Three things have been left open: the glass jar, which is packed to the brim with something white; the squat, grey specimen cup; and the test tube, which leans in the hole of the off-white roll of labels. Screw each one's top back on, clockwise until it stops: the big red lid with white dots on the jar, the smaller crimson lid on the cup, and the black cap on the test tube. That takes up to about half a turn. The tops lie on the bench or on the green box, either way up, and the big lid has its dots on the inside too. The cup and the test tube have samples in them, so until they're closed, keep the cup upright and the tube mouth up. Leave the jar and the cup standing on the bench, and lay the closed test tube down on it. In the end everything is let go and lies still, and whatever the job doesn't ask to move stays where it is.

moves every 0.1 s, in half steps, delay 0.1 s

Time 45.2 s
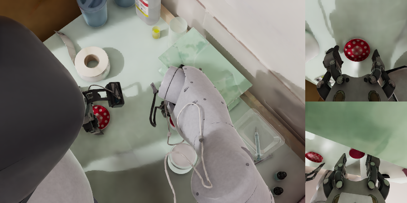C573 R514764319499600501592501460062e528651259 L456777322526596507525500403085e370714285

L499502502500500500460
L499500502500500500460
L497500500499500502460
L497500500499500502460
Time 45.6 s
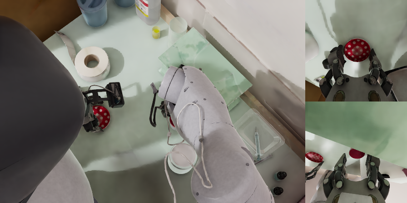C573 R514764319499600501592501460062e528651259 L456778322525596507525500403074e370714285

hold
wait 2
R500488500 L500488500
R500474500 L500476500
R499442502501502508500 L520456493505506484490
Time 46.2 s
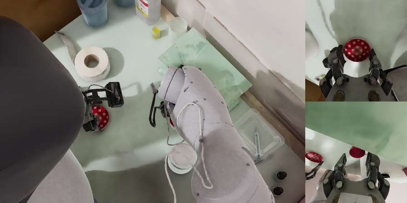C573 R513762318499600501592501460062e529650258 L455777322524597506525500403074e369714285

R499420502502506517500 L539442484507514470490
R498408499506516542500 L555438469503518455490
R493404490507524565500 L576432462503518442490
R500416480506532579530e564542401 L573434459496514435490
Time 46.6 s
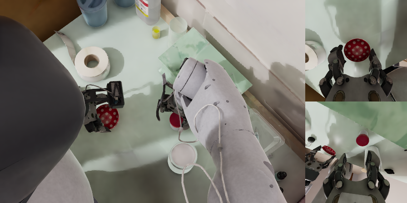C573 R510747317475597503586523454062e534646250 L466765319551586506515498401074e363711284

R498428479507536585530e556572402 L573432459488512429490
R494444468505538591518 L559438471478506429490
R490446463506534592500 L555440476471504429490
R490454463507530585500 L548440486463504430490
